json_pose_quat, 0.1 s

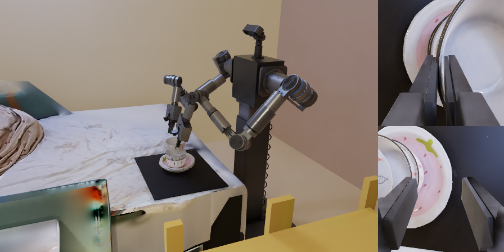R 501 -101 197, 24 18 -95, 0 -98 -19, 30. L 512 74 183, 21 -25 -95, -17 -96 22, 4. Camera 1038 1674 905, -32 -88 -34, -94 35 0
{"right": {"position": [0.501, -0.101, 0.197], "rotation": [0.093, -0.988, 0.013, -0.121], "gripper": 0.030}, "left": {"position": [0.512, 0.074, 0.183], "rotation": [0.120, 0.984, -0.071, 0.114], "gripper": 0.004}}

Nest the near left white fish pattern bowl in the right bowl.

{"right": {"position": [0.499, -0.100, 0.194], "rotation": [0.091, -0.988, 0.013, -0.122], "gripper": 0.031}, "left": {"position": [0.513, 0.069, 0.185], "rotation": [0.117, 0.984, -0.072, 0.114], "gripper": 0.000}}
